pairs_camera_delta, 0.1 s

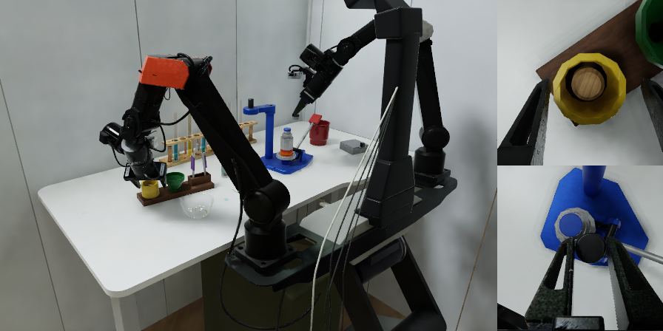R 156 -174 1221, -54 68 50, 36 -36 86, 23. L -270 56 1036, 1 56 83, 100 -1 -1, 65. Camera 501, 0 -92 -39

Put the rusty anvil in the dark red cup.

R: position x=+25 y=-4 z=+7 rotation rx=+0.1 ry=+0.7 rz=+0.6 grip=-7 | L: position x=-2 y=-19 z=-8 rotation rx=+1.5 ry=-1.5 rz=+1.3 grip=+1
